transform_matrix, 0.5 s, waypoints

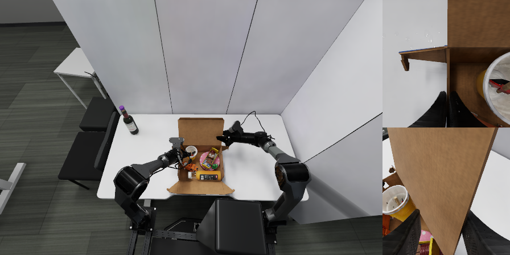R 408 -94 188, 35 81 -47, 83 -50 -24, 39. L 332 142 99, 45 0 -89, 1 -100 1, 3. Camera -83 47 1022, 55 3 -84, 3 -100 -1
right matrix: 0.430 0.832 0.350 0.408 0.307 -0.500 0.810 -0.094 0.849 -0.241 -0.470 0.188; gripper: 0.039
left matrix: 0.893 0.012 0.449 0.332 0.013 -1.000 0.000 0.142 0.449 0.006 -0.894 0.099; gripper: 0.003

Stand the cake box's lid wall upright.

right matrix: 0.405 0.862 0.304 0.394 0.309 -0.442 0.842 -0.081 0.860 -0.248 -0.445 0.198
left matrix: 0.917 0.026 0.398 0.323 0.022 -1.000 0.015 0.146 0.399 -0.005 -0.917 0.079; gripper: 0.000
